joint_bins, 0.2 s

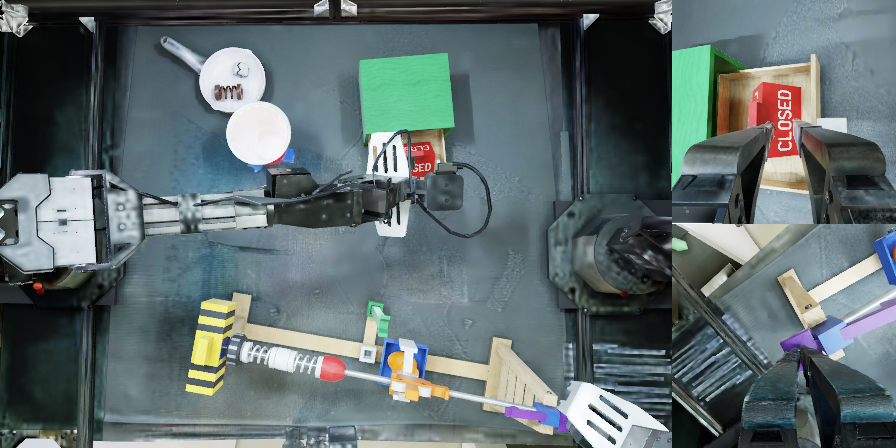R joints 52 -28 25 0 77 1, -211 -306 239, -21 16 -97, 61 79 -1, 0. L joints 7 34 -14 24 41 -8, 127 -125 85, 32 -49 -81, -94 -8 -32, 12. Camera -9 -22 846, 7 2 -100, 1 -100 -2

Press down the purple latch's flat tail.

128 127 129 128 127 128 0 116 131 131 128 126 112 11
